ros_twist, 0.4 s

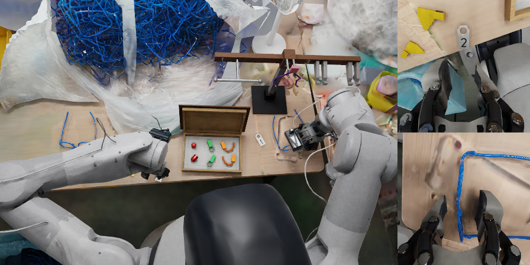R 410 -296 17, -20 36 -91, 93 36 -7, 44. L 279 196 81, -2 0 -100, -27 -96 0, 35. Camera 45 54 1144, 34 0 -94, 2 -100 0

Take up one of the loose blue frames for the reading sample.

right_twist: {linear: {x: 0.004, y: 0.001, z: 0.001}, angular: {x: 0.00, y: 0.00, z: 0.00}}
right_gripper: {position: 0.000}
left_twist: {linear: {x: 0.000, y: 0.000, z: 0.000}, angular: {x: 0.00, y: 0.00, z: 0.00}}
left_gripper: {position: 0.036}
